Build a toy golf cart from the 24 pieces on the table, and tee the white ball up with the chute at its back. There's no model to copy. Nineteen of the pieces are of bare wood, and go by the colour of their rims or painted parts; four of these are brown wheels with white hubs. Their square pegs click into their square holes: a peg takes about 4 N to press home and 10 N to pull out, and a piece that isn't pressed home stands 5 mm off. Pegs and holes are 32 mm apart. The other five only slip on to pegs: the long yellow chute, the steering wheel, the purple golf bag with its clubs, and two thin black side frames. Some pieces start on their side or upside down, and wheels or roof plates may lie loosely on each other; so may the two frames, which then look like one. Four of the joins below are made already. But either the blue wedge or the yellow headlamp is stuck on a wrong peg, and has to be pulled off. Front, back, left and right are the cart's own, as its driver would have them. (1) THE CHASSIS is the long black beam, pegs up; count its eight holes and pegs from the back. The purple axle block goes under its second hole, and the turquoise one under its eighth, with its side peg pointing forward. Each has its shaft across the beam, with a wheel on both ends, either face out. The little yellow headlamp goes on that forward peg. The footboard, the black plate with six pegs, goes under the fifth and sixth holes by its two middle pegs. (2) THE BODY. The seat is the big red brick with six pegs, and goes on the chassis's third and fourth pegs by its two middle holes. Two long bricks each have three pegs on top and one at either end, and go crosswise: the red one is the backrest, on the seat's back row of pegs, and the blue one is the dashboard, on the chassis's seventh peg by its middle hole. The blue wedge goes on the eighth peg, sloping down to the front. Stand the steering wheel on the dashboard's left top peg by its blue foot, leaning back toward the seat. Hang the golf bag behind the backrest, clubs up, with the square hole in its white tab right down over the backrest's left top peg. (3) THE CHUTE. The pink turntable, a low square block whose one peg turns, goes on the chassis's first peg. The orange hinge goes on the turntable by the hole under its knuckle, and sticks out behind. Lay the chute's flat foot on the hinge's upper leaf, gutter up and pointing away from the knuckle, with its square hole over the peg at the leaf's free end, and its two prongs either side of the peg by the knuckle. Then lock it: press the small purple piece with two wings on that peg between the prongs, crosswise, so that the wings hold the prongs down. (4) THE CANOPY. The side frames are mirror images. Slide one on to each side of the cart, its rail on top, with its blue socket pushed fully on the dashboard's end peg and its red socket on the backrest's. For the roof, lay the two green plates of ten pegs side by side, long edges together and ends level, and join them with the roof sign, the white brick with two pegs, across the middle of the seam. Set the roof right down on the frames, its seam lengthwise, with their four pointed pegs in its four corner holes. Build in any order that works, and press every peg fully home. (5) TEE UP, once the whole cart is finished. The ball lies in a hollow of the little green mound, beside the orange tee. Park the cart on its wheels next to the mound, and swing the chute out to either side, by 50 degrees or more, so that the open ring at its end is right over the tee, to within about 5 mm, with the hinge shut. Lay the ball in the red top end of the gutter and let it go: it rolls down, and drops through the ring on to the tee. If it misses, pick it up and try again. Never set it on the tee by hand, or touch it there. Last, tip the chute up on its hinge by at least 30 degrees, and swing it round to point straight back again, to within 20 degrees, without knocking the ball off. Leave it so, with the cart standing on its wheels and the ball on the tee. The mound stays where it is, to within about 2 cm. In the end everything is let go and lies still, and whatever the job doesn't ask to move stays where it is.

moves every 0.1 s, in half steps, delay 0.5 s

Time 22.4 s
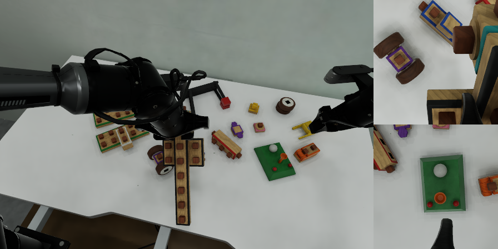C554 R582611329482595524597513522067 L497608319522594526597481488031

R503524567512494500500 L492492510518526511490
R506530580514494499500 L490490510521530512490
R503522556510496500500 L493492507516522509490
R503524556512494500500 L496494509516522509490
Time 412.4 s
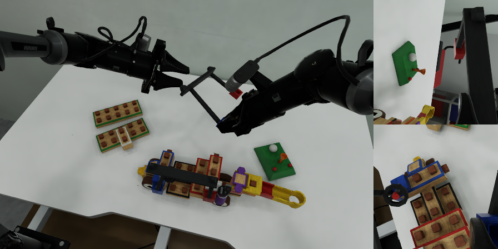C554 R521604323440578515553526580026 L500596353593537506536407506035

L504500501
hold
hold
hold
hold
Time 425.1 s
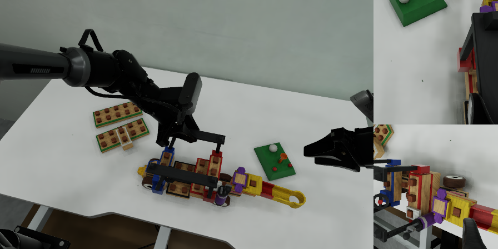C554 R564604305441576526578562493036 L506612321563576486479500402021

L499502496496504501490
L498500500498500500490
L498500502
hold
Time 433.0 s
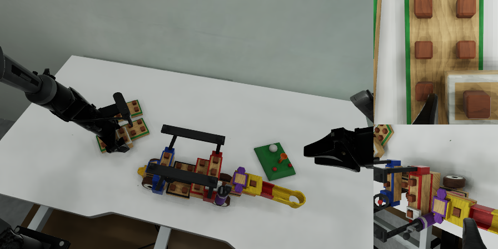C554 R564604305441577525578562493036 L451650341530594515547499412077

hold
hold
L500500500500500500460
L500500500500500500460
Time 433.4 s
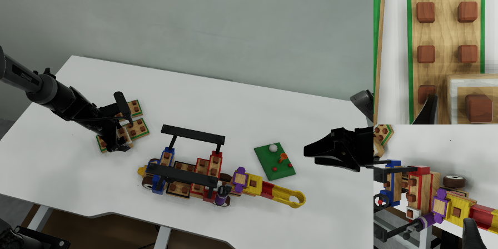C554 R564604305441577525578562493036 L451650342530594516547500412077

L500500500500500500460
L500500500500500500460
L500500500500500500460
hold
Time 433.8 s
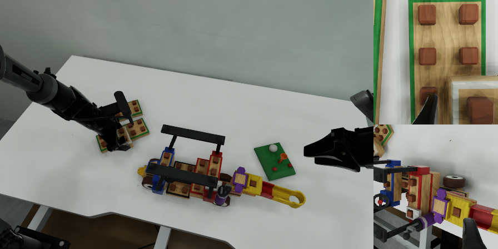C554 R564604305441577525578562493036 L452650342530594516547500412063

hold
hold
hold
L500482500
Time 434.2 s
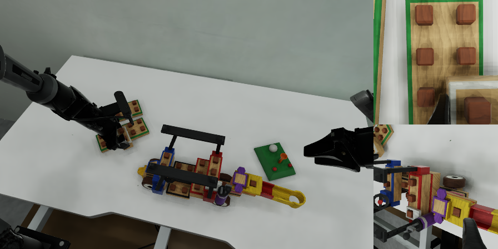C554 R564604305441577525578562493036 L452650342530594516547500412063

L500464498
L493438516
L486420533502504500490
L477430556502506500490
L465448570502506500490
L465464568
L463480567498504500490
L463490567496506501490
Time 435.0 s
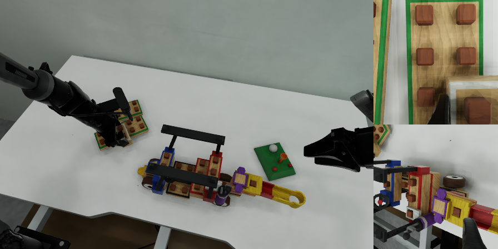C554 R564604305441577525578562493036 L452644344531594515546499411063

L464492564498506502490
L463498569498506502490
L465502566
L465502560498504500490
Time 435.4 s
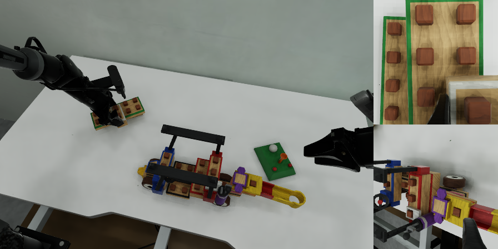C554 R564604305441577525578562493036 L446637358532594516543501410063

L472500542
L479510527
L486516519500502502490
L487520515
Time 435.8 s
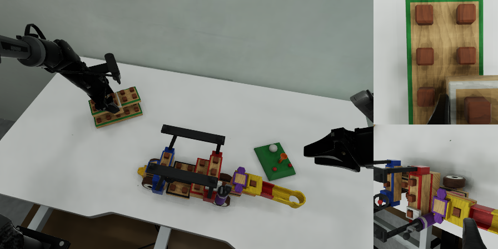C554 R564604305441577525578562493036 L441638370532594514540500408063

L486518513
L487512515
L487508515
L487506515
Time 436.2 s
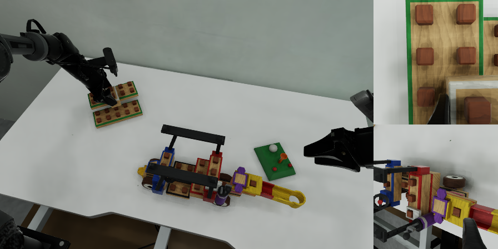C554 R564604305441577525578562493036 L439640375532594513540500408063

L488510513502502502490
L488510513
L490502512
L490494510
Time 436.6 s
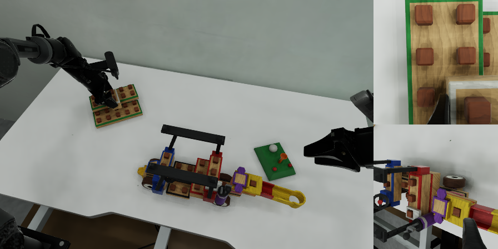C554 R564604305441577525578562493036 L439643376532594513539499408063

L489494506
L491494506
L491494506
L491494506
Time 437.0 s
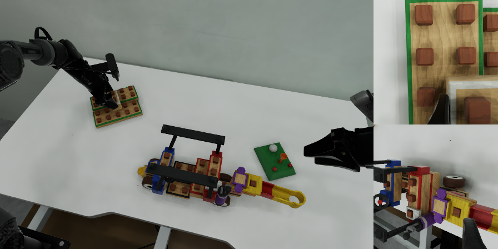C554 R564604305441577525578562493036 L438646377532594512538499408063

L493494504
L495496503
L498496502
L498496502
L500496502
hold
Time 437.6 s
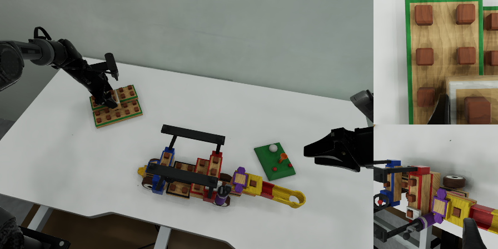C554 R564604305441577525578562493036 L437646378532594512539499408063

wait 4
L498500500
L498504500
L498506500
L498510498
L500508498
L500508498
L499508496
L499508496
L499508496
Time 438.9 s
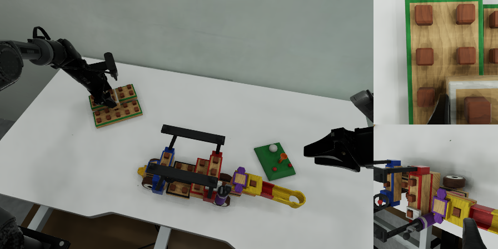C554 R564604305441577525578562493036 L437646378531594514538501408063

L499508496
L499508496
L499508496
L501506496
L502504498
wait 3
